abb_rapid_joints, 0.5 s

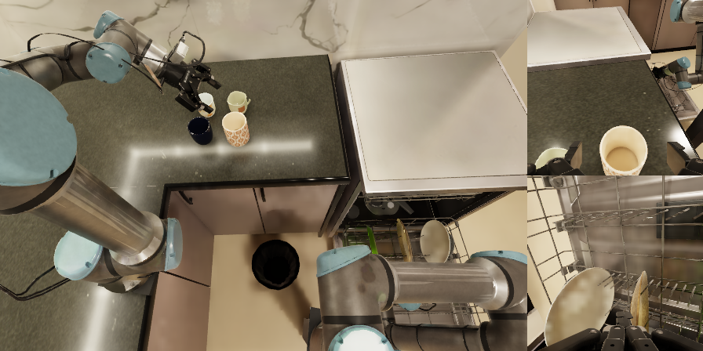R joints 10 17 105 -244 -66 -82, 371 -610 425, 55 -31 -77, -18 86 -47, 1. L joints -73 -93 -117 -76 48 -67, 502 205 1045, 11 -69 -72, -99 -16 0, 88. Camera 33 -155 1662, 40 21 -89, 33 -94 -7
T_ROB_R: MoveAbsJ [9.9,16.7,105.3,-243.8,-65.5,-81.8], vmax, fine, tool0;
T_ROB_R: g_MoveTo 0.5;
T_ROB_L: MoveAbsJ [-73.4,-93.1,-116.6,-76.4,48.0,-66.5], vmax, fine, tool0;
T_ROB_L: g_MoveTo 87.5;

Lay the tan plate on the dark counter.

T_ROB_R: MoveAbsJ [16.3,19.6,107.2,-258.4,-66.0,-72.7], vmax, fine, tool0;
T_ROB_R: g_MoveTo 0.4;
